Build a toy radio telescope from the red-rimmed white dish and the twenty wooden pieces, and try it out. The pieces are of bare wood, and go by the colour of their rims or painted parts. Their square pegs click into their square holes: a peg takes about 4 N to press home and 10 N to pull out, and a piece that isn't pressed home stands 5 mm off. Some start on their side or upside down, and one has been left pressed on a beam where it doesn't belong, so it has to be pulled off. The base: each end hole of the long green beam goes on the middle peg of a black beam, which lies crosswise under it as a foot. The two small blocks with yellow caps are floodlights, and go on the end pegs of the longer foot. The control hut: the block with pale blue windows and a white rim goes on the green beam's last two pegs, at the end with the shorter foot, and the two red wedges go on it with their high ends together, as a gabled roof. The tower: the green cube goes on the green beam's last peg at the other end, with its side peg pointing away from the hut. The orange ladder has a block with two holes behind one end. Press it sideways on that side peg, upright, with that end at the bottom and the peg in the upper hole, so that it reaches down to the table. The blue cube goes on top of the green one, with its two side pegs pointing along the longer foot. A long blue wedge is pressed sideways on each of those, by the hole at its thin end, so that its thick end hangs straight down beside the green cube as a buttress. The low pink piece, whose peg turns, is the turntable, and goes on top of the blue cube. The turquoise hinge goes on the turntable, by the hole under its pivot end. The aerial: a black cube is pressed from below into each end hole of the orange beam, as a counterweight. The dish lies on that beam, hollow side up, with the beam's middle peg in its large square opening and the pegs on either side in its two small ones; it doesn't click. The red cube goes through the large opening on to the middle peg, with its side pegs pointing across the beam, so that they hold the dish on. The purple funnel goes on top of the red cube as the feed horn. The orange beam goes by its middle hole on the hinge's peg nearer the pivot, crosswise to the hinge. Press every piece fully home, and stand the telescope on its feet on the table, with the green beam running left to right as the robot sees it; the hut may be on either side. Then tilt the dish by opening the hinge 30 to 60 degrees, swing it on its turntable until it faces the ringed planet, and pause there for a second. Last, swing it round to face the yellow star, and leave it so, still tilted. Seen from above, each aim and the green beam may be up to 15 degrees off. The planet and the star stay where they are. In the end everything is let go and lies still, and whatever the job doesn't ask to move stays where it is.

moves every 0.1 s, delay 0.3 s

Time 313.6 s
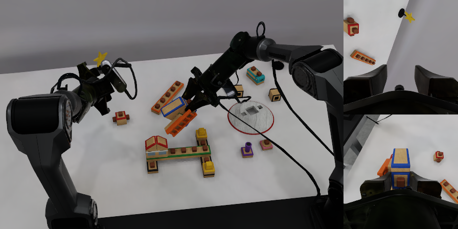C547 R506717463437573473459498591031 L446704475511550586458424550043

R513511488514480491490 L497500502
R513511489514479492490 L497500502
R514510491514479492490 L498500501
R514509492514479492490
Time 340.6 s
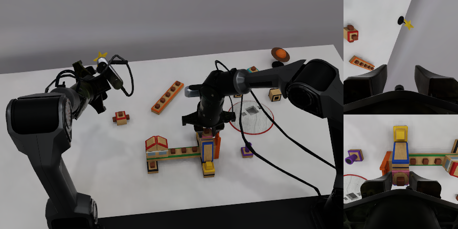C547 R521735455498598518401500489030 L445704476509552585458425550043

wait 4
R499499501500500500514
R499499501500500501514
R499499501500500501512
hold
R499503499
R499503499
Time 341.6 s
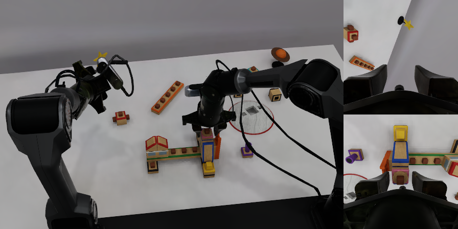C547 R521734455497598518401500488043 L445704476509552585458425550043

R499503499
R499495499
R499488499
R502476501
R505466503500499499500
R513474514501497499500
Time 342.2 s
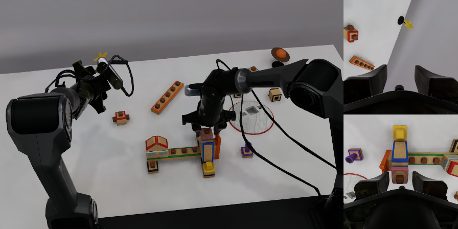C547 R520733455496598518401499489043 L445704476509552585458425550043

R521487527501496500500
R528499535502496499500
R528504538502495500500
R526507538503494500500
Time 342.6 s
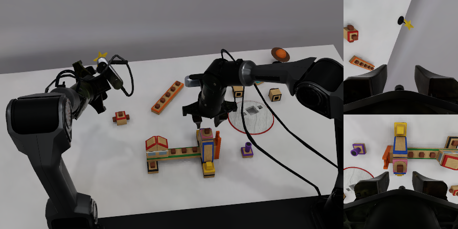C547 R523725458496598519401499486043 L445704476509552585458425550043

R525510538502494500500
R518510526501496500500
R518510527501496500500
R518509531502495501500
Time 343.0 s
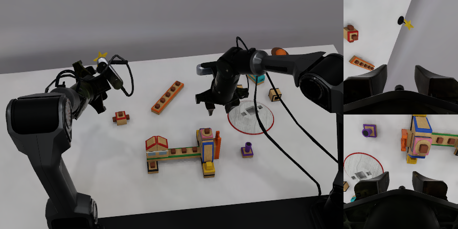C547 R531726471495598521402499480043 L445704476509552585458425550043

R522509537503494501500
R517507529502496501500
R517507529502496501500
R518508532502496501500
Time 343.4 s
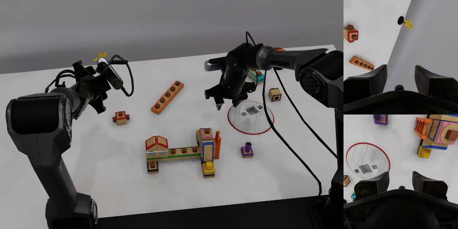C547 R538729479494597522403499475043 L445704476509552585458425550043

R521509537503495501500
R518507529502496501500
R518507529502496501500
R519507532503495501500
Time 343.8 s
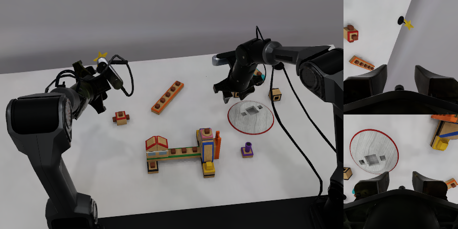C547 R544731489492597523405499470043 L445704476509552585458425550043

R522509537503495501500
R518507529503497500500
R518507529502496500500
R519507532502496501500
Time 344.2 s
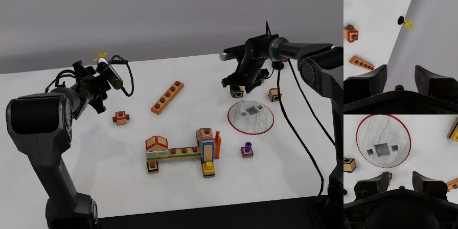C547 R550734499490596525406499465043 L445704476509552585458425550043

R522508536503494501500
R520508525501497500500
R520509524500496500500
R521509527500496500500
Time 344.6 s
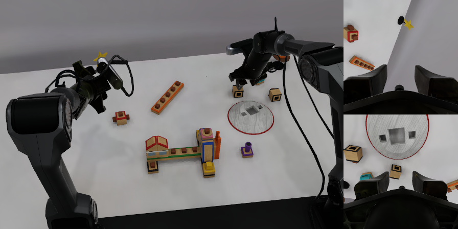C547 R556736509487595528408499461043 L445704476509552585458425550043

R523510532501494501500
R520508524500496500500
R520508524500496500500
R518508523500496500500
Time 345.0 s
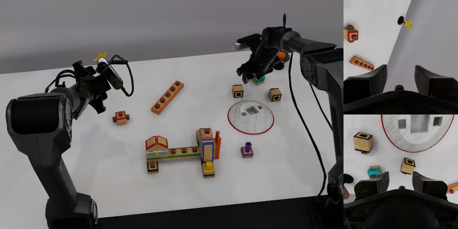C547 R562738519486594529410500456043 L445704476509552585458425550043

R517508523500496501500
R517508520500497501500
R515506515
R511507511499498500500
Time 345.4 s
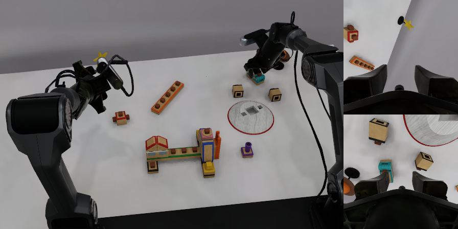C547 R567741528484594530412500452043 L445704476509552585458425550043

R507508508
R505509506
R505509504
R505509504499499501500
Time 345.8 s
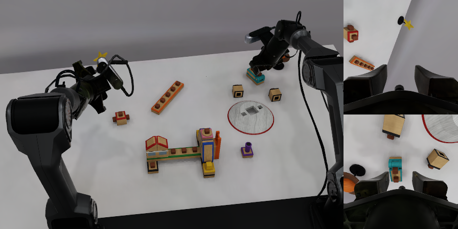C547 R571743533483594531413501450043 L445704476509552585458425550043

R506508504
R506507505
R505506504
R504504501
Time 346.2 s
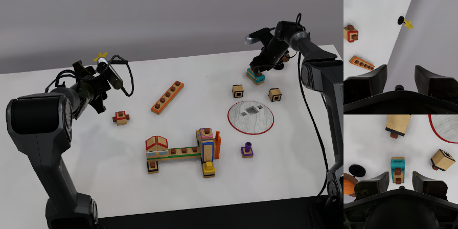C547 R572745535482594531414500449043 L445704476509552585458425550043

R503502499
R502501499
R502501499
R502501499
